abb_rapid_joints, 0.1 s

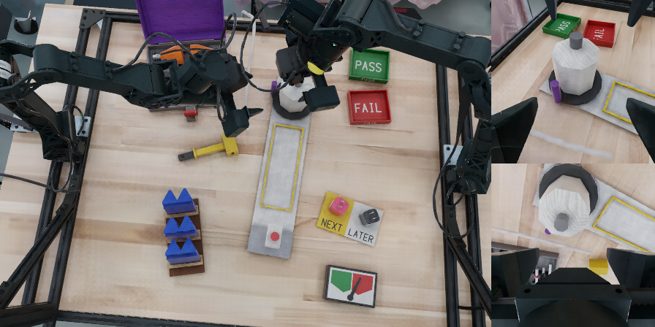R joints -24 112 102 -65 -8 -43, 153 -55 152, -4 28 -96, -94 -34 -6, 79. L joints 16 92 46 11 -4 -3, 132 39 117, 29 -77 -57, -94 -35 0, 79. Camera -258 27 964, 26 2 -97, 8 -100 0
T_ROB_R: MoveAbsJ [-24.2,112.3,102.0,-65.3,-8.3,-43.1], vmax, fine, tool0;
T_ROB_R: g_MoveTo 78.8;
T_ROB_L: MoveAbsJ [16.1,92.2,46.2,10.8,-3.8,-2.6], vmax, fine, tool0;
T_ROB_L: g_MoveTo 79.4;

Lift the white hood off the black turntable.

T_ROB_R: MoveAbsJ [-24.9,113.3,102.2,-65.9,-6.5,-33.3], vmax, fine, tool0;
T_ROB_R: g_MoveTo 79.7;
T_ROB_L: g_MoveTo 79.8;
